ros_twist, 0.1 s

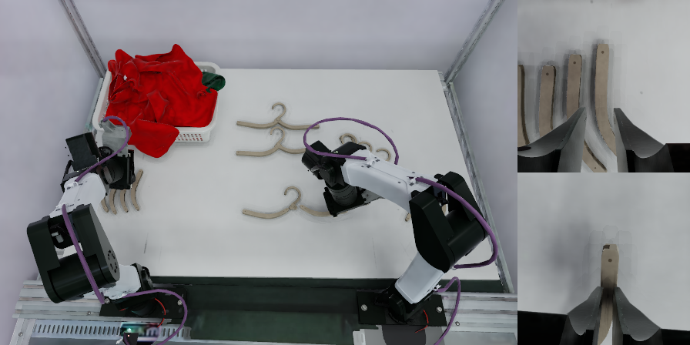R 235 -169 45, 8 -34 -94, -97 -22 0, 11. L 318 392 62, 66 -9 -74, -13 -99 0, 25. Camera -156 15 947, 48 2 -87, 3 -100 -1

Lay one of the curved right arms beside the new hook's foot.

right_twist: {linear: {x: -0.002, y: -0.002, z: -0.010}, angular: {x: 0.00, y: 0.00, z: 0.00}}
right_gripper: {position: 0.000}
left_twist: {linear: {x: 0.000, y: 0.000, z: 0.000}, angular: {x: 0.00, y: 0.00, z: 0.00}}
left_gripper: {position: 0.024}
